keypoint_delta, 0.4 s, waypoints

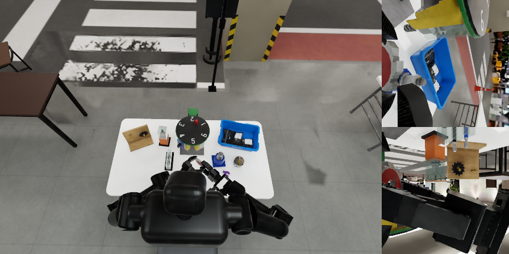R 73 1252 461, -72 -1 70, 1 -100 0, 92. L 79 1255 474, 67 34 66, 71 -1 -71, 72. Camera 1473, 1 86 51, 100 -1 0

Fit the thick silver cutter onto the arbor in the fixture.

R485500515500496500500505500 L500500500490500510510500490
